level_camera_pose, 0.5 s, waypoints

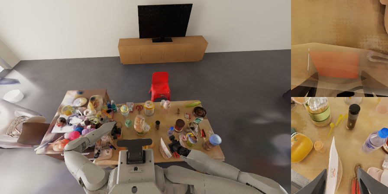R 204 1091 355, -35 71 62, 87 0 49, 45. L -367 1380 549, 3 99 -16, -99 1 -15, 65. Camera 1395, -1 77 64, 100 2 0
R551773339465571562587500549045 L408845387503599484401501485065

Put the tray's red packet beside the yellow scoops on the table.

R551773339465571561587500549046 L408846386503599483401501485050
